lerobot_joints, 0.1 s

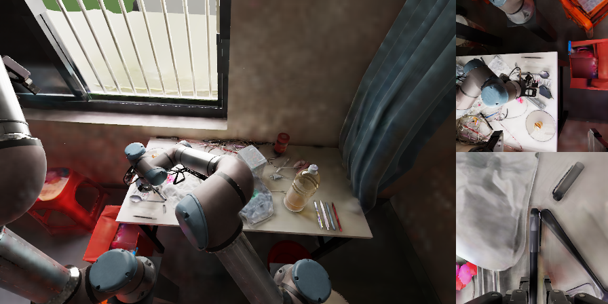R joints 138 -45 74 -119 -90 -2, 391 339 18, 0 0 -100, -78 62 0, 17. L joints 120 -78 41 -46 -108 32, 383 580 568, 5 -34 -94, 1 94 -34, 88. Camera -103 -30 938, 64 0 -77, 4 -100 3
{"right_j1.pos": 138.4, "right_j2.pos": -44.5, "right_j3.pos": 74.4, "right_j4.pos": -119.2, "right_j5.pos": -89.8, "right_j6.pos": -2.5, "right_grip.pos": 19, "left_j1.pos": 119.8, "left_j2.pos": -77.8, "left_j3.pos": 41.2, "left_j4.pos": -45.5, "left_j5.pos": -108.2, "left_j6.pos": 31.6, "left_grip.pos": 100}

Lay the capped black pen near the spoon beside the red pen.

{"right_j1.pos": 138.4, "right_j2.pos": -44.2, "right_j3.pos": 74.6, "right_j4.pos": -119.7, "right_j5.pos": -89.8, "right_j6.pos": -2.4, "right_grip.pos": 19, "left_j1.pos": 119.8, "left_j2.pos": -77.8, "left_j3.pos": 41.2, "left_j4.pos": -45.5, "left_j5.pos": -108.2, "left_j6.pos": 31.6, "left_grip.pos": 100}
